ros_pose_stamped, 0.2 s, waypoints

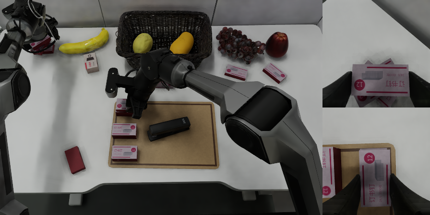R 344 92 50, 1 38 -92, 100 -2 1, 36. L 590 418 46, 37 35 -86, 69 -72 1, 68. Camera 2 -2 699, 45 1 -89, 1 -100 -1
right_pose: {position: {x: 0.3439, y: 0.0924, z: 0.0499}, orientation: {x: -0.698, y: -0.689, z: -0.142, w: 0.135}}
right_gripper: {position: 0.0362}
left_pose: {position: {x: 0.5899, y: 0.4178, z: 0.0462}, orientation: {x: -0.894, y: -0.361, z: -0.245, w: 0.096}}
left_gripper: {position: 0.0676}

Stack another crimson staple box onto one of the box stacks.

right_pose: {position: {x: 0.3442, y: 0.0938, z: 0.0500}, orientation: {x: -0.700, y: -0.686, z: -0.143, w: 0.137}}
right_gripper: {position: 0.0273}
left_pose: {position: {x: 0.5857, y: 0.4118, z: 0.0630}, orientation: {x: -0.897, y: -0.356, z: -0.243, w: 0.096}}
left_gripper: {position: 0.0563}
